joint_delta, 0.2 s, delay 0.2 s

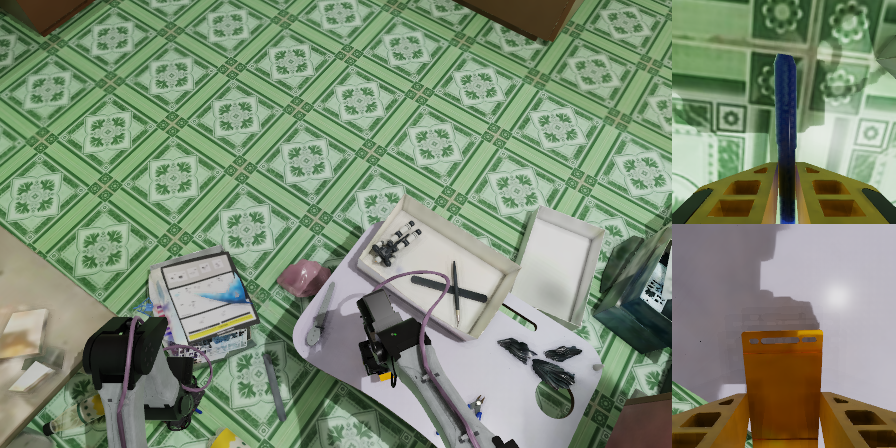R joints 34 118 91 -58 0 8, 339 -83 318, 7 4 -100, 43 -90 -1, 36. L joints 10 144 27 32 -10 -61, 187 371 60, 6 18 -98, 94 -33 0, 8. Camera 159 -15 1321, 42 7 -91, 17 -99 0

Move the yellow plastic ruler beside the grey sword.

R529525527498522764497 L500500500500500500496
